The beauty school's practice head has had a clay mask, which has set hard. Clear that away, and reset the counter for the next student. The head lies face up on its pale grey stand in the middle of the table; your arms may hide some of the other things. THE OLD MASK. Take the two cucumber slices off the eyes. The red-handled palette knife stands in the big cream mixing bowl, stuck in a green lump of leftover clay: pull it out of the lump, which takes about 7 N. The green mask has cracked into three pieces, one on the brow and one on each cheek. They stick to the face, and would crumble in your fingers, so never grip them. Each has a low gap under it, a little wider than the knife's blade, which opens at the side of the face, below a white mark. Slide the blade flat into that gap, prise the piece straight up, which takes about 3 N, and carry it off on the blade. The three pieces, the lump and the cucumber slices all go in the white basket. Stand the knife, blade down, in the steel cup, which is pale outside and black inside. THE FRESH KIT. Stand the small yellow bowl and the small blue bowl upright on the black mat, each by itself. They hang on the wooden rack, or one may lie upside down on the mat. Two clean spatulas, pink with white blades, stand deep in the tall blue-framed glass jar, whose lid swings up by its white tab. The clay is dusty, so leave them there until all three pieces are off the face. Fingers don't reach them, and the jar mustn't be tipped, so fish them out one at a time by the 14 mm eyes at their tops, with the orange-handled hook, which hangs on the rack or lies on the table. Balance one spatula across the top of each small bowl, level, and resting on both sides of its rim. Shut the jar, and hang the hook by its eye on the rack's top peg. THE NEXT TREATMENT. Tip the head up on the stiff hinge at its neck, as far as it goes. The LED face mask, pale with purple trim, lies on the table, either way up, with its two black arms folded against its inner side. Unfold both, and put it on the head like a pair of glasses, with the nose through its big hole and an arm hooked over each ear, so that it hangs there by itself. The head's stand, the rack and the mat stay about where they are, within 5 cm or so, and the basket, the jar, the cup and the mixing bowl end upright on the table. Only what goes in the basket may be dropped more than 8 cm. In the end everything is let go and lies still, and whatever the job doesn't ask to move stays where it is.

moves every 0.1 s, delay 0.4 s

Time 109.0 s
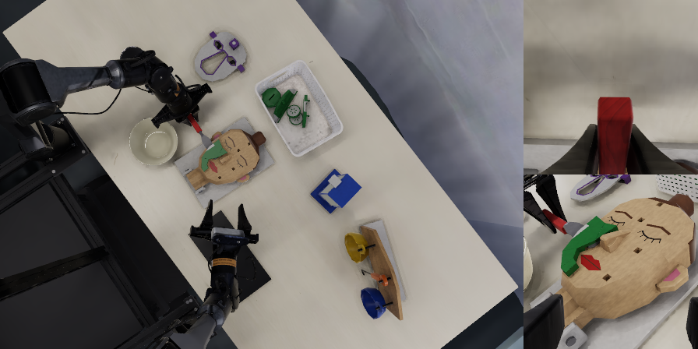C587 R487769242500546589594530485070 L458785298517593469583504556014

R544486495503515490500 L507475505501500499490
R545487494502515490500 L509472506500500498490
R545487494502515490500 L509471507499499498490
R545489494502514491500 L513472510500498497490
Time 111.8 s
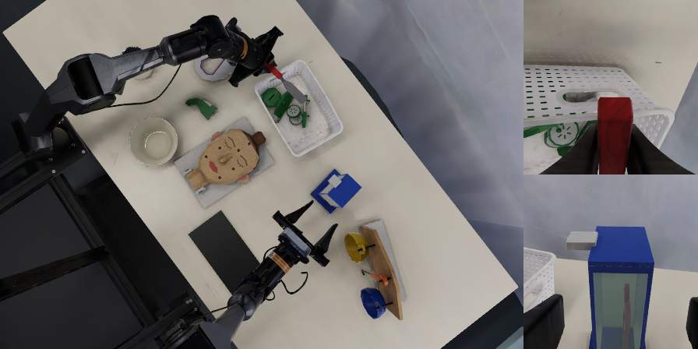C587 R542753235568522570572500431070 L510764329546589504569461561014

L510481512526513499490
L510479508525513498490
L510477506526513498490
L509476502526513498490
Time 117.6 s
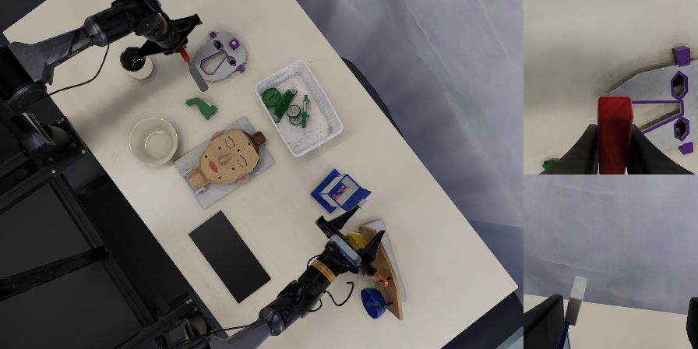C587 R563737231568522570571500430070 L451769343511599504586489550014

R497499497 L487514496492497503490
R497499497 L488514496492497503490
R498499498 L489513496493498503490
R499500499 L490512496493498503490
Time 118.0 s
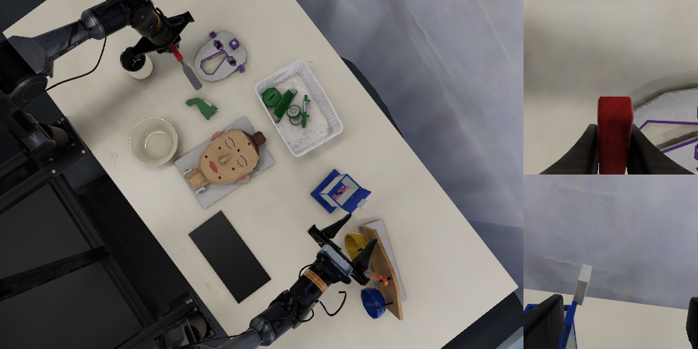C587 R561736228568522570572500430070 L446772343509600498584494554014

R499500499 L490512495493498503490
L490511495493498503490
L493509495493498502490
L495508495494499502490
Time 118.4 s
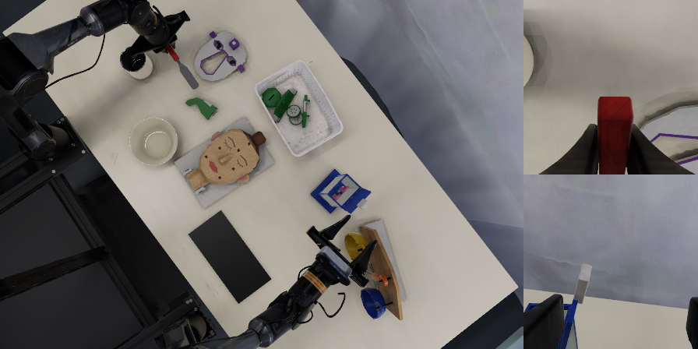C587 R560735227568522570572500431070 L444774344507600495583497556014

L496506495495500501490
L497505495496500501490
L498505495496500501490
L498505495496499501490
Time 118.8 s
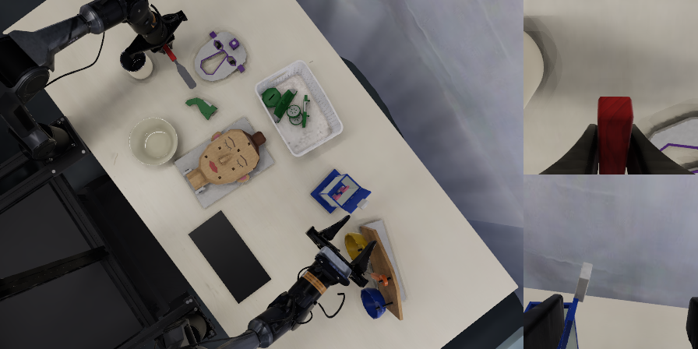C587 R560735227568522570572500430070 L442776344506600493582500558014

L498504496496499501490
L498503497
L499501498
hold
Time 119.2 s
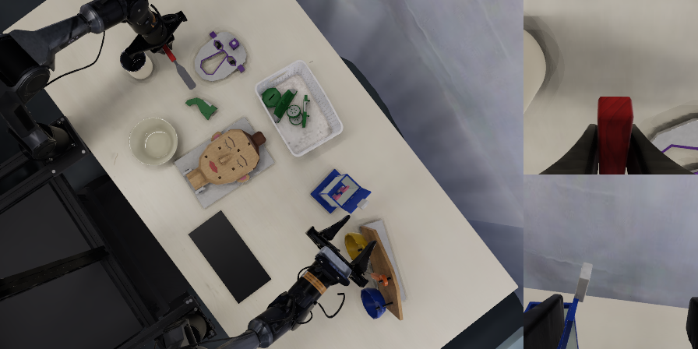C587 R560735227568522570572500431070 L441777343505599491582501558014

hold
hold
R488504507499496499500 L507504498503499502490
R475508513498492497500 L514508496506498504490
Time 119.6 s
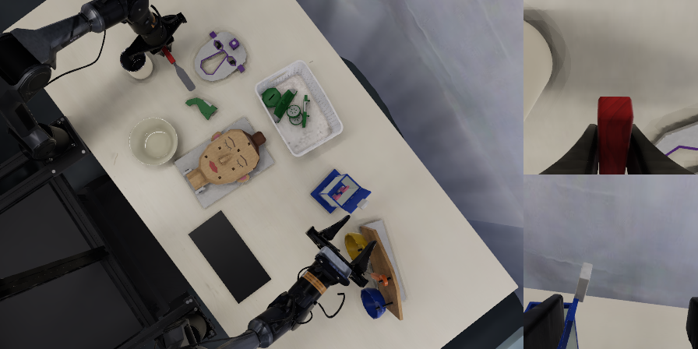C587 R560735227568522570572500431070 L441777343505599488581503558014

R465512519497489497500 L519512496508498505490
R461512522497488496500 L521512497510498505490
R461512522497488495500 L517511502509498503490
R461511521497488495500 L513511504507498501490
R463511520498488495500 L509511505505499500490
R464511520498489496500 L506511506504500499490
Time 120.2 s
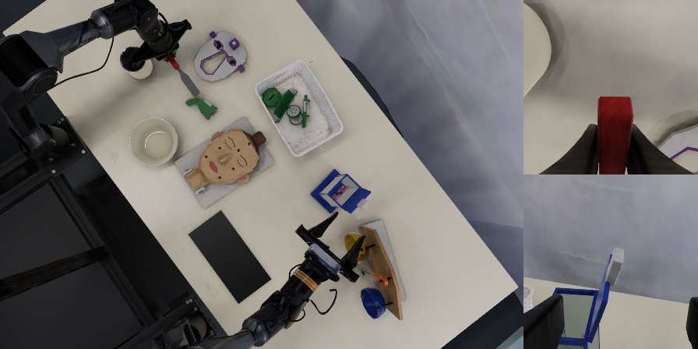C587 R553738231563522575577498436070 L444781339499600490580506559014

R464511520498489496500 L505507505503501499490
R464512519498490496500 L503503503503501499490
R464513519498490496500 L502501502
R464513519498490497500 L502500502
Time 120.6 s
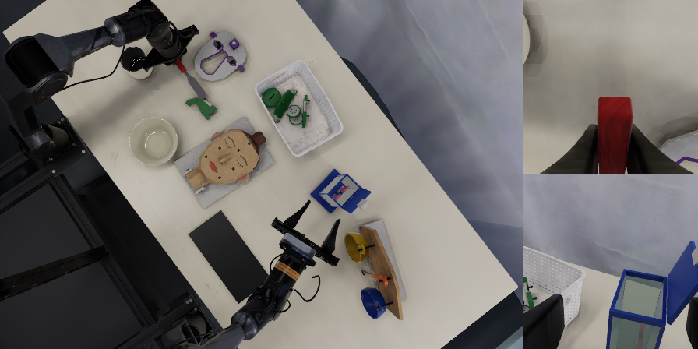C587 R538742239551522583586492450070 L447785339497600495579505561014

R464515519498490497500 L502500502
R464517519498490497500 L502500502
R464517519497490497500 L502500501
R465517519497490497500
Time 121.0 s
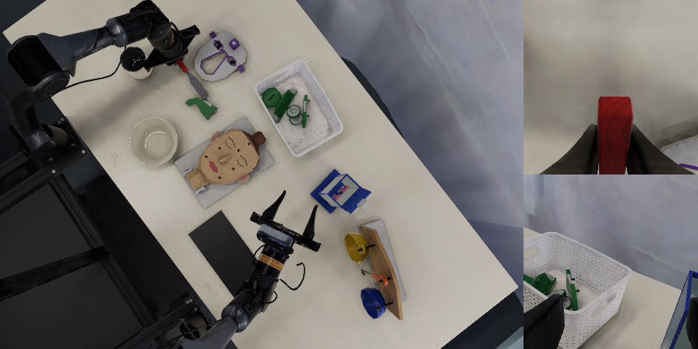C587 R526745246540521589591487462070 L447786340497600496579505561014

R465517519497490497500
R465518518497490497500
R464518518497490497500
R464518518497490497500
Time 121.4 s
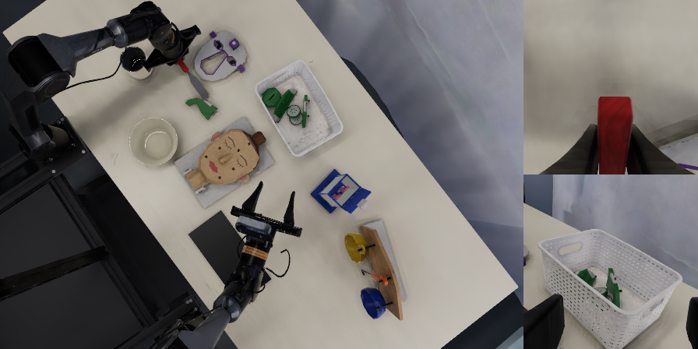C587 R513749253529522593595483474070 L447786340498600497579503561014

R464518518497490497500
R465518518497490497500
R464517519497490497500
R465516519497490497500
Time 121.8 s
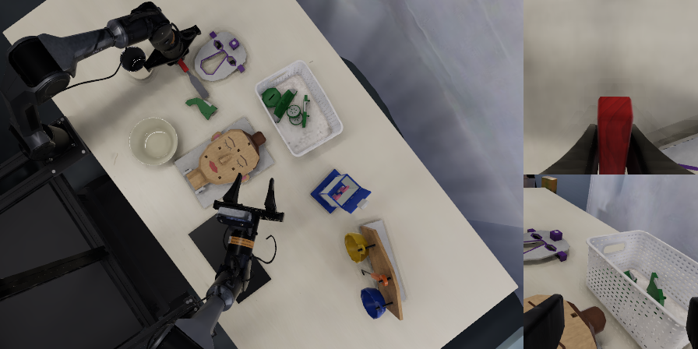C587 R503752259519523595597480486070 L447786340498600498579503561014

R465514521498490496500
R466514521498490496500
R468514520498491496500
R473512518498492497500
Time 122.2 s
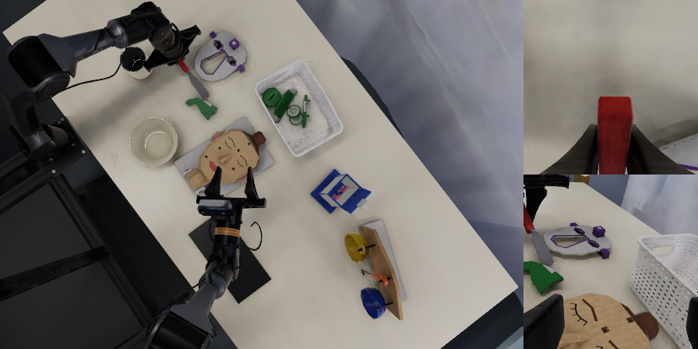C587 R488758265506526596597476501070 L447786340498600498579503561014

R478511515498494497500
R487509510498497498500
R489510508498497498500
R491510508498498498500
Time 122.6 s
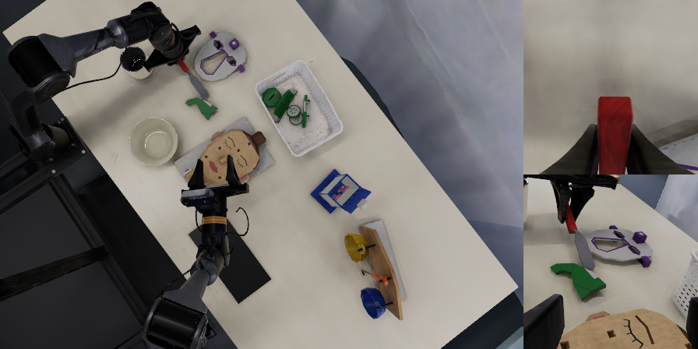C587 R478761271496528596596473512070 L447786340498600498579503561014

R491510508498498498500
R491509507498498499500
R493508506498498499500
R493508506498498499500
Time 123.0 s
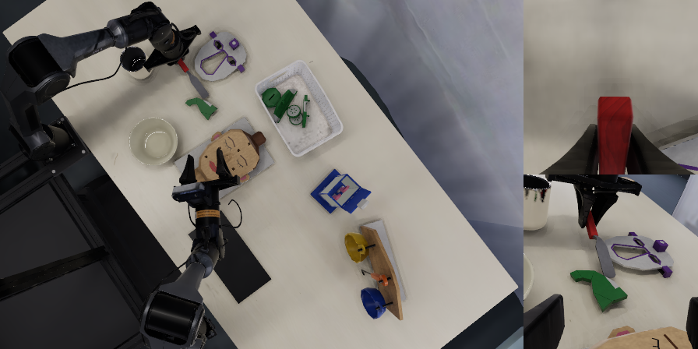C587 R472763274491528596594471518070 L447786340498600498579503561014

R493509506497498499500
R492509506497498498500
R495509505497499498500
R497508503
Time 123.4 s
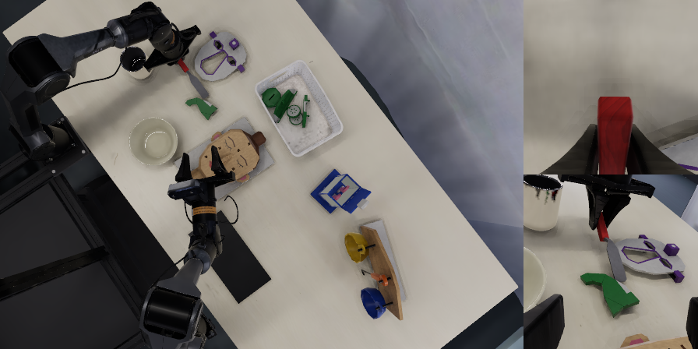C587 R469763276489528595594471520070 L447786340498600498579503561014

R500507502
R501506502
R501506502
R501506502
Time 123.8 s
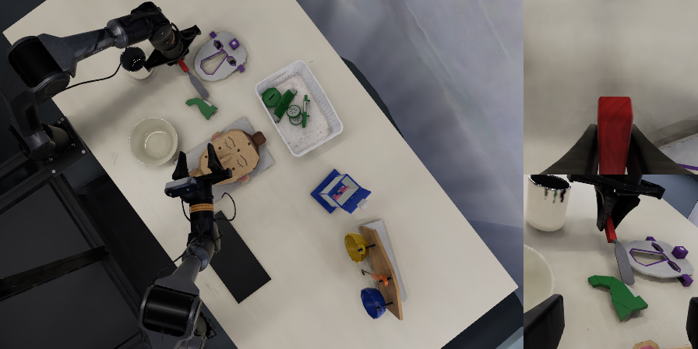C587 R467764277487529595593470522070 L447786340498600498579503561014

R501505502
R501503501
R500502501
hold
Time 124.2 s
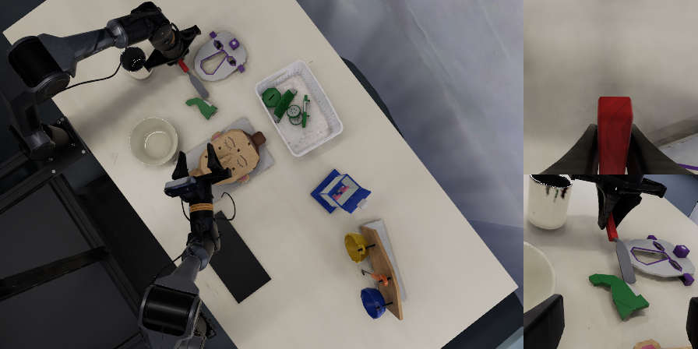C587 R467765277487530594593470523070 L447786340498600498579503561014

hold
hold
hold
L497501499
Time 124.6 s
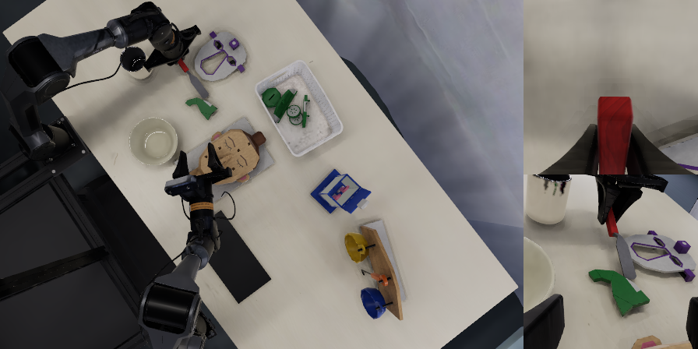C587 R467766277487531594593470522070 L447786340498600498579503561014

L494502498
L492503497
L491502497
L491501496
L492501496
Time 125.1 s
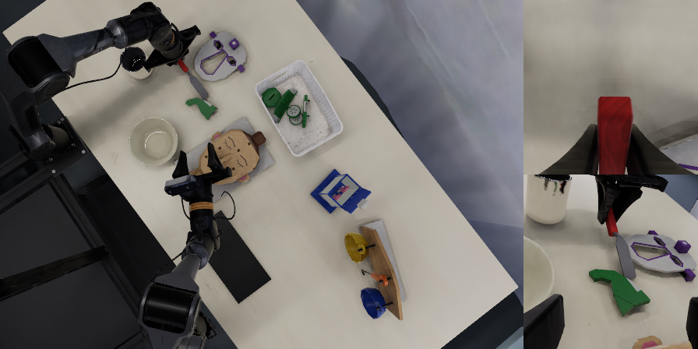C587 R467766277487531594593470522070 L447786340498600498579503561014

L492500495
L493501494
L493500493
L494500493
